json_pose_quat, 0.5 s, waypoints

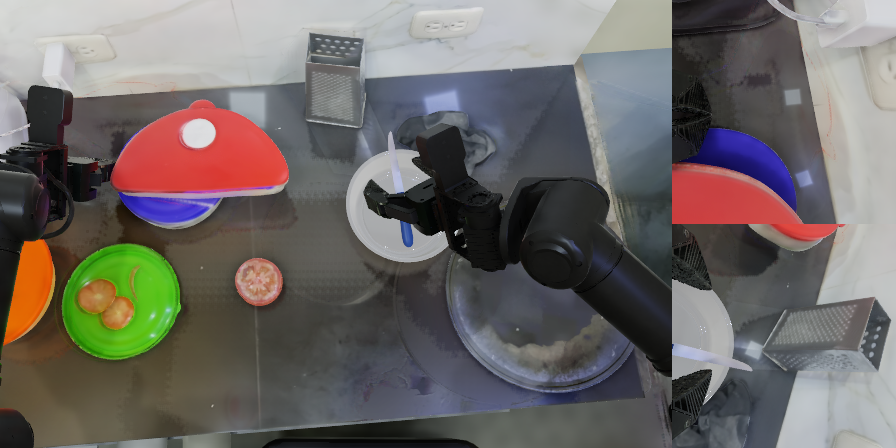R 559 9 114, 60 39 -69, 50 -86 -6, 74. L 583 474 68, 50 -4 -87, -12 -99 -2, 0. Camera 185 90 1022, 30 0 -95, 1 -100 0
{"right": {"position": [0.559, 0.009, 0.114], "rotation": [0.127, -0.892, -0.227, -0.369], "gripper": 0.074}, "left": {"position": [0.583, 0.474, 0.068], "rotation": [0.004, 0.964, -0.061, 0.258], "gripper": 0.000}}

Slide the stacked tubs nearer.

{"right": {"position": [0.550, 0.027, 0.114], "rotation": [0.180, -0.842, -0.310, -0.403], "gripper": 0.083}, "left": {"position": [0.580, 0.382, 0.065], "rotation": [0.015, 0.964, -0.066, 0.256]}}
